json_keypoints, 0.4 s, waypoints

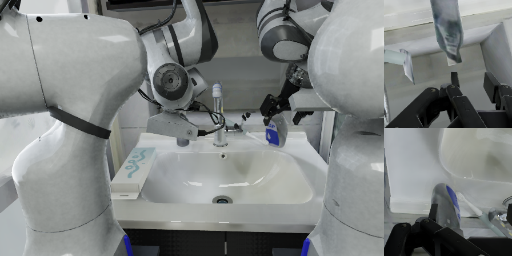R 471 -192 105, 46 17 -87, -23 97 7, 89. L 521 120 150, 91 12 -40, -3 97 22, 39. Camera -305 -6 375, 94 9 -34, 8 -100 -5
{"right": {"points": [416.0, -212.9, 209.6, 483.5, -244.8, 101.0, 458.7, -139.2, 109.1]}, "left": {"points": [412.0, 105.8, 197.9, 520.4, 148.8, 156.8, 522.0, 90.9, 143.6]}}

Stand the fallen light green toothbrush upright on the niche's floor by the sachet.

{"right": {"points": [412.5, -211.0, 218.2, 474.0, -238.8, 105.0, 446.8, -134.1, 116.8]}, "left": {"points": [433.9, 95.0, 249.6, 526.5, 142.4, 182.7, 518.6, 88.2, 159.8]}}
